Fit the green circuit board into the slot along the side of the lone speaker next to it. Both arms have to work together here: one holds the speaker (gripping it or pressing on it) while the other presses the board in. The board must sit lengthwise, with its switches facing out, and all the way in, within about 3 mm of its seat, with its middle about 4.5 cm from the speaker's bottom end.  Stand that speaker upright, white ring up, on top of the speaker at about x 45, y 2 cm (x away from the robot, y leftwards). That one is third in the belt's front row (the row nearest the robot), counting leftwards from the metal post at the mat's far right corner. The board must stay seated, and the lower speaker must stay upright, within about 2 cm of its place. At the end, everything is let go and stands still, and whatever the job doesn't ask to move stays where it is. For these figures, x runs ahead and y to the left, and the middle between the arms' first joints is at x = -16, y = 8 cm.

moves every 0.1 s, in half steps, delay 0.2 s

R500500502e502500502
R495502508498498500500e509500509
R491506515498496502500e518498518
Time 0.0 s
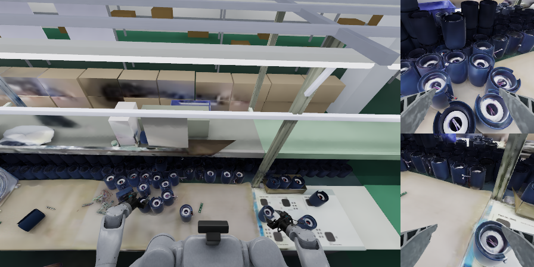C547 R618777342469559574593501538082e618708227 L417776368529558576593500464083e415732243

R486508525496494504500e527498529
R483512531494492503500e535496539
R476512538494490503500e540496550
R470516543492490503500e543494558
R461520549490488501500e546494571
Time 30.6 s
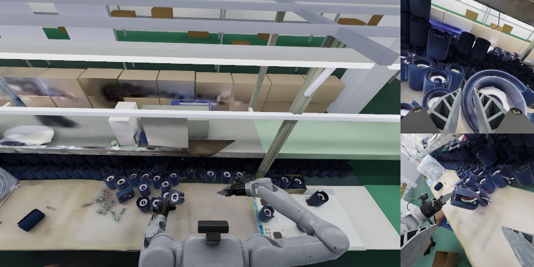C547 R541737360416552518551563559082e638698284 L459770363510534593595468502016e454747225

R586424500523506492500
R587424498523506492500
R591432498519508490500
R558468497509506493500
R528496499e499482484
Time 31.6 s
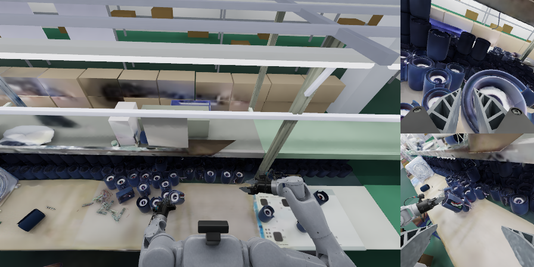C547 R565718358423554533560544567082e638704265 L459770363510534593595468502016e454749227

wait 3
L516494524496502504490
L532490545493504507490
L553478551497506508490
L564482542497506508490
L569484539495506508490
L544488524
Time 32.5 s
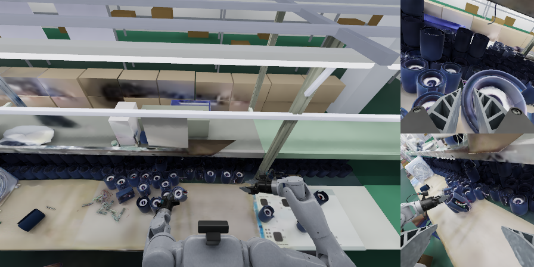C547 R566717359423554533560544567082e638704265 L467769371510540591597474501016e453756236

L541488530500502502490
L547500538495502506490
L562494548497504506490
L539492532
L541494532498502502490e503518553
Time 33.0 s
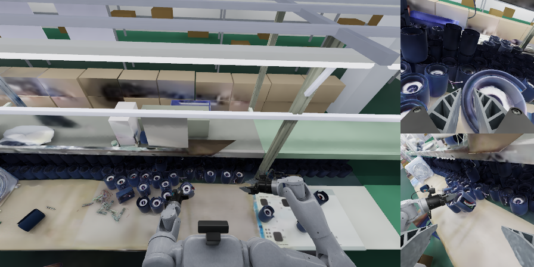C547 R566717359423554533560544567082e638704265 L479768380509544589598480500016e456765250

L546502540495502506490e510520567
L560498548497506506490
L537496532
L537498534498502502490
L544504542495500506490
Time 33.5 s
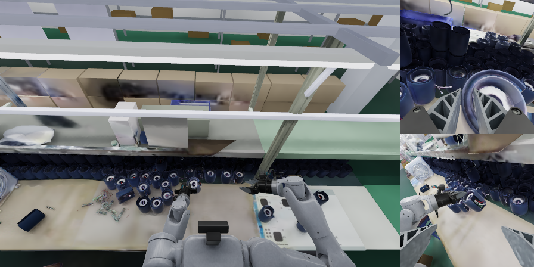C547 R566717359423554533560544567082e638704265 L491768389510547588598482498016e461770265

L558500550497502506490e521506576
L537498532e499502552
L535498535498504504490
L542504546495502506490
L555502553498502504490
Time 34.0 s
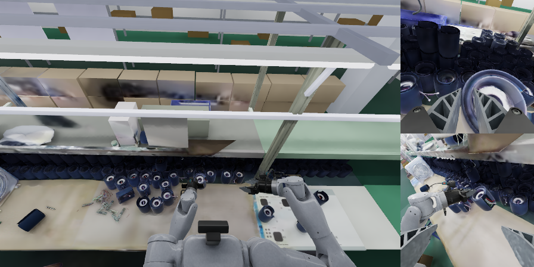C547 R566717359423554533560544567082e638704265 L500770398509550586599487498016e466771278

L533500533e506494549
L531502535498502504490e499492552
L536506550495502508490
L547506557495504508490
L533500535
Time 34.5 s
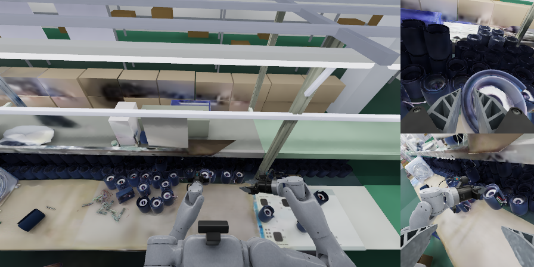C547 R566717359423554533560544567082e638704265 L510772409508553584599490496016e470769292

L527504539498502504490
L531510553495502506490e506476563
L535508557497502506490e505470571
L522500542499502506490
L513504535
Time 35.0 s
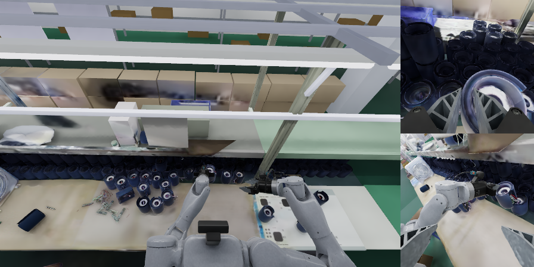C547 R566717359423554533560544567082e638704265 L519774421508556582600493494016e474765304

L513504533
L509504531
L510504527e493482531
L508502523e491482529
L500500520500500504490
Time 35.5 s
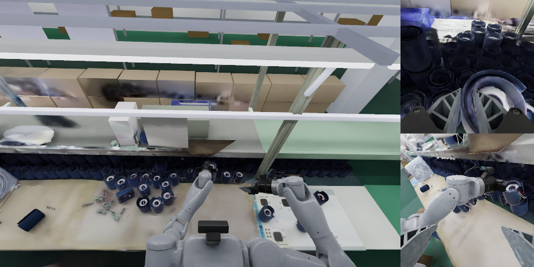C547 R566717359423554533560544567082e638704265 L523776428509557582600494494016e475761313

L499500516
L503500512
L507500511
L505500511
L505500513e492488517
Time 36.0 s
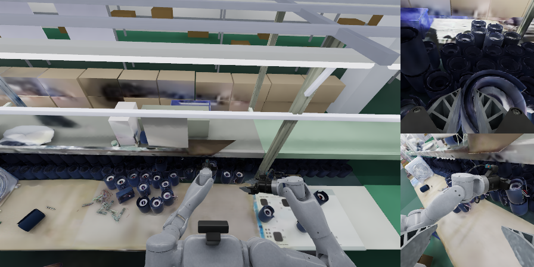C547 R566717359423554533560544567082e638704265 L523777432508557581600495494016e474758317

L503498508e491490515
L495496506
L496496502
hold
hold
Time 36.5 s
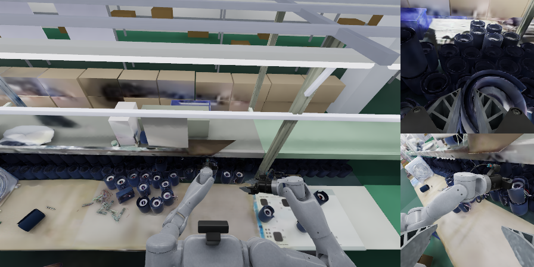C547 R566717359423554533560544567082e638704265 L524778433508557582600495494016e474757319

hold
L500502504498500502490
L499506506494500501490
L500506504
L499504506496500500490
L499508506494500499490
L500506504
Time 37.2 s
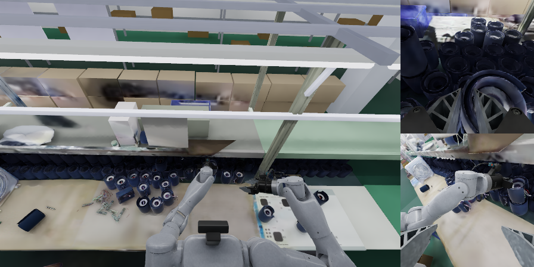C547 R566717359423554533560544567082e638704265 L523779434507560580600496494016e474756320

L502506502e489492509
L502508500e487494509
L496508502
L496510502
L498508502
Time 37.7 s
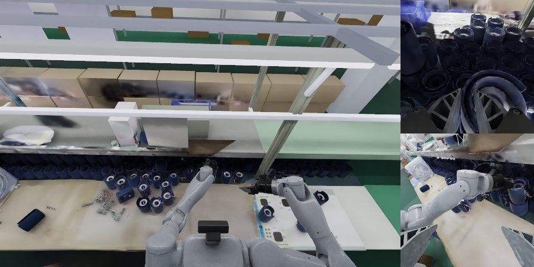C547 R566717359423554533560544567082e638704265 L523780435508561579600495494016e473755322

L500500500
L500500500
hold
hold
hold
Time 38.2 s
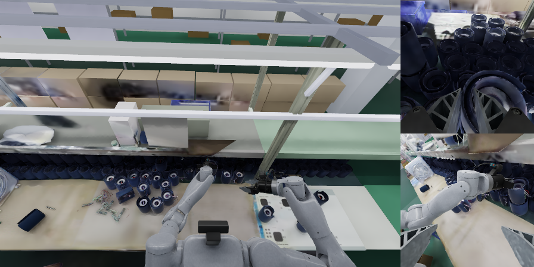C547 R566717359423554533560544567082e638704265 L523780435508561579600495494016e473754322

L500502500500500500519
L500502500500500500519
L500502500500500500514
hold
hold
hold
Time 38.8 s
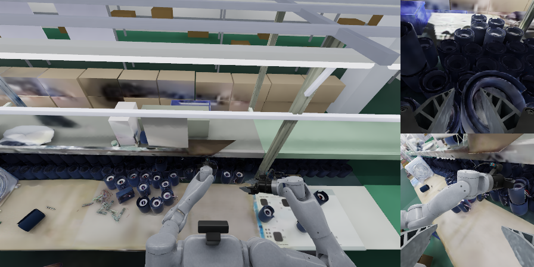C547 R566717359423554533560544567082e638704265 L523780435508561579600495494033e473755322

hold
L499494490
L498486480
L496470459
L491458443
L494448431500500498524
L493444425500500498524e487522467
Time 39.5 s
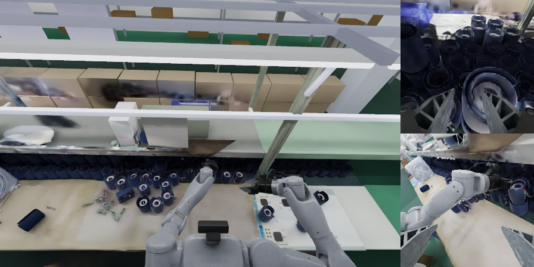C547 R566717359423554533560544567082e638704265 L523774428507561579600496494033e472757318

L496450433500500498538e482514478
L495456447502502500527
L499478472502502500514
L499494492
hold
